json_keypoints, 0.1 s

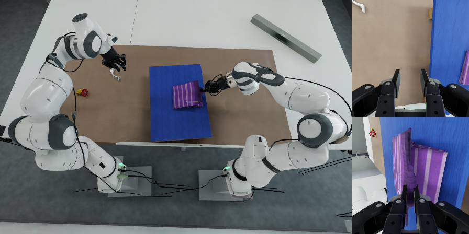R 430 -161 167, -7 83 -55, 6 -55 -83, 12. L 485 315 292, 0 -26 -97, 8 -96 26, 34. Camera -197 -1 1182, 40 0 -92, 2 -100 1
{"right": {"points": [438.9, -261.1, 233.5, 429.5, -152.6, 180.7, 431.2, -170.0, 154.1]}, "left": {"points": [484.4, 345.6, 407.6, 486.9, 288.7, 298.6, 482.5, 340.3, 284.7]}}

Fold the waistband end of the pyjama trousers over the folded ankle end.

{"right": {"points": [425.7, -253.9, 227.1, 413.1, -146.0, 175.2, 414.2, -156.0, 157.9]}, "left": {"points": [484.4, 345.7, 407.6, 486.9, 288.7, 298.7, 482.5, 340.3, 284.8]}}
